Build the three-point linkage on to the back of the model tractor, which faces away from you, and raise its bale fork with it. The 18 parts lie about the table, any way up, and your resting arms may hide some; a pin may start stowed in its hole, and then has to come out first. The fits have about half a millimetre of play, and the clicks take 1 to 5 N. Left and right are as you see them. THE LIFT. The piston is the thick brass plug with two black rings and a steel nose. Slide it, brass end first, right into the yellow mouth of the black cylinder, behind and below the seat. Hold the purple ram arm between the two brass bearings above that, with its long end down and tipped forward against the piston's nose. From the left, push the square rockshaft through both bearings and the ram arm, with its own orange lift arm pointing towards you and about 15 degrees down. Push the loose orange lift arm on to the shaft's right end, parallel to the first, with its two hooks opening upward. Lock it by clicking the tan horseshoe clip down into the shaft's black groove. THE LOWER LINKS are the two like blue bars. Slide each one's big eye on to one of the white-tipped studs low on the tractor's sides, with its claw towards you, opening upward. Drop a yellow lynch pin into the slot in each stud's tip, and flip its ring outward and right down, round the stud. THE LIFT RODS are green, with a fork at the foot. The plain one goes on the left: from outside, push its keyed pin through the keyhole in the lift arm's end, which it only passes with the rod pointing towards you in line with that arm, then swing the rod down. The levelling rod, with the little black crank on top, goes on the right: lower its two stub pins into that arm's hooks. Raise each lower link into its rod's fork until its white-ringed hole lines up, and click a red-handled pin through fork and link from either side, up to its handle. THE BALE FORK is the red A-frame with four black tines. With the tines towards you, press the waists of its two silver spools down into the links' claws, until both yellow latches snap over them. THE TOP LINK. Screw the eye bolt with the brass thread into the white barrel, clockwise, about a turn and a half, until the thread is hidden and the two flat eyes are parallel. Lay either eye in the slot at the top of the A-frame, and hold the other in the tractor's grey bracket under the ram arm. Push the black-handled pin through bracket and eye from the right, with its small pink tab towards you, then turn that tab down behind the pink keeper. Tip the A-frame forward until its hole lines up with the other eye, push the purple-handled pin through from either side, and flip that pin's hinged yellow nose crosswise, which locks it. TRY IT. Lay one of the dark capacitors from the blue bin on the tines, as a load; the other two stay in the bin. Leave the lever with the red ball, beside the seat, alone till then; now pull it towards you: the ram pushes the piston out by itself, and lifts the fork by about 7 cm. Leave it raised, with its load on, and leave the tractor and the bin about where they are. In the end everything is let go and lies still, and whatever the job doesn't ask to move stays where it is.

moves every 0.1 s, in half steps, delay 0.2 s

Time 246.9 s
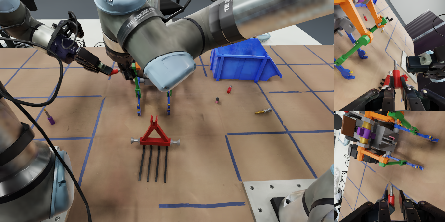C544 R466580372481578560541562433022 L456586375590540480521423440014

R514658533514416417500 L475610557508528508490
R514686545513408409500 L470638573507534510490
R515702553513402405500 L468656582509538511490
R515696553509408408500 L476660585509540511490
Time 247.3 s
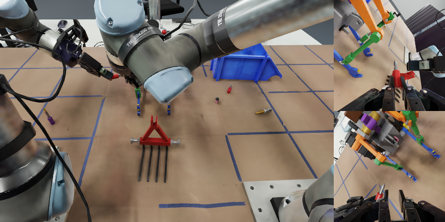C544 R468592373485579560570551450023 L454594379587542475518424438014

R516684549506412414500 L484658583509540511490
R514648541506430432500 L498636574508536508490
R510616533503444446500 L511616565508530506490
R507576522502464466500 L516586549506524504490
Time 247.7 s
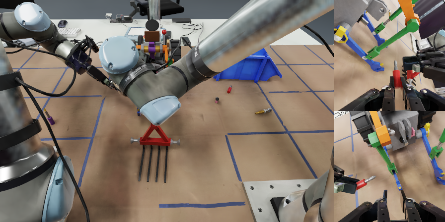C544 R469615379493581559597519485026 L451612389580547463511427432014

R503546514501478480500 L518562537504518504490
R503524510501488488500 L515540523502512502490
R502512506500494494500 L509524514502506502490
R502504504 L506514508
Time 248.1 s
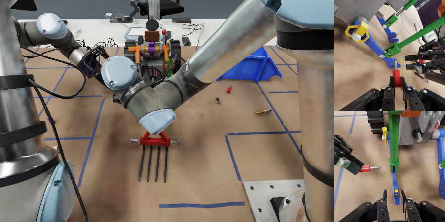C544 R470626382496581559600502504026 L453624395575549456505429430014

R502502504 L502508504
L500504502
hold
hold
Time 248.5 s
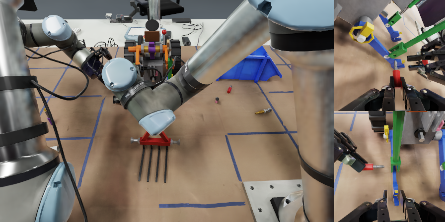C544 R470627383497581558600500506026 L453626396574550454504429429014

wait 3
R502506504
R504512508500498500500
R505524518502496498500
R507534524502492498500
R507540528500494498500
